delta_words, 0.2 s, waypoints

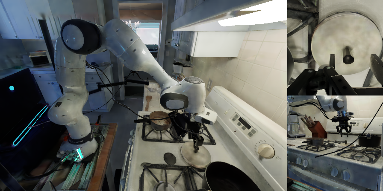R 255 487 416, 19 98 -1, -9 3 100, 49. Camera 582, 0 46 89, 100 0 0

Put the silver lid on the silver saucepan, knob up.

R right 25 down 18 away 1 tipaway 2 ccw 2 tipleft 1 close 1
